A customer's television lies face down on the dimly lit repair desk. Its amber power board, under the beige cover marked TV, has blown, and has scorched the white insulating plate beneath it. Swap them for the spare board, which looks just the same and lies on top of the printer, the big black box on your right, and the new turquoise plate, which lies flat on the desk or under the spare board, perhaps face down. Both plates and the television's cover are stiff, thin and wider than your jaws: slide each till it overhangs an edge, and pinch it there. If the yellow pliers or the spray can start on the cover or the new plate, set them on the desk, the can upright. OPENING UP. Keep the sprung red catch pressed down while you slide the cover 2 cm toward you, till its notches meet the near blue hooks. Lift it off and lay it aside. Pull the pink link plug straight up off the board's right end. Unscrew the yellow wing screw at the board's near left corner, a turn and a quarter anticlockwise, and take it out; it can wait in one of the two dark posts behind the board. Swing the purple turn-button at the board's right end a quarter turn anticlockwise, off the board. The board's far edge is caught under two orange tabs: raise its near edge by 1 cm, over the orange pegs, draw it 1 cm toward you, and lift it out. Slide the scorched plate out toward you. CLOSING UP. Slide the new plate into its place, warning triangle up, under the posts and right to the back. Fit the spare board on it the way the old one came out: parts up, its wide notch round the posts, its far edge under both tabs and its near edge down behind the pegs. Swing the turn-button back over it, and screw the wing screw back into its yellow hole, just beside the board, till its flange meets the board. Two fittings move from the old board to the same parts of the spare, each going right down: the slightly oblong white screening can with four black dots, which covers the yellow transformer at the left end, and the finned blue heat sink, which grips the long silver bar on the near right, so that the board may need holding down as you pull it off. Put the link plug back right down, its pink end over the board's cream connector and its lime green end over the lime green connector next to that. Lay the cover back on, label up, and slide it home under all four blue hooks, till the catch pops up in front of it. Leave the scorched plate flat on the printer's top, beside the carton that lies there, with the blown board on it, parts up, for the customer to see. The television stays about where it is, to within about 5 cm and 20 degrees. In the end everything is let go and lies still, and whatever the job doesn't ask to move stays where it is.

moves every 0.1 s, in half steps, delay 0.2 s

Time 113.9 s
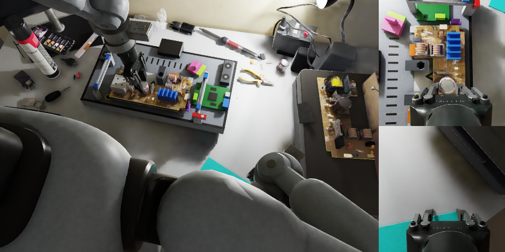C567 R552717296512598513570501428049e581592221 L463697368516598488478492403034e395554360

R496502493 L496498482
R496502493 L497496484
R496502493 L498496488
R496502493 L501496494
R496502493 L502488498
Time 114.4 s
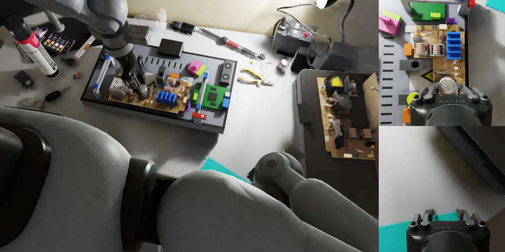C567 R552717296512598513570501428049e581592221 L462697365515598487478491403034e394553359

R496502493 L501478496
R496502493 L502464498504500499490
R496502493 L502454500508500498490
R496502493 L503452497509500496490
R496502493 L503454495509500496490
